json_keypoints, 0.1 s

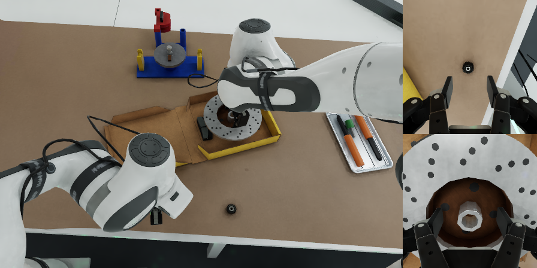R 492 -99 61, -6 1 -100, -95 -32 5, 73. L 197 109 57, -1 7 -100, -99 -15 0, 50. Camera -9 7 837, 49 -1 -87, 4 -100 4
{"right": {"points": [498.5, -100.1, 180.5, 535.7, -84.7, 58.3, 447.8, -114.2, 63.1]}, "left": {"points": [198.4, 100.5, 176.5, 162.3, 103.2, 56.9, 231.5, 113.9, 56.8]}}

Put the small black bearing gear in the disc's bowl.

{"right": {"points": [502.6, -96.8, 176.3, 553.0, -78.8, 56.2, 451.7, -114.5, 56.4]}, "left": {"points": [198.3, 100.4, 176.5, 162.0, 103.2, 56.8, 231.7, 113.9, 56.7]}}
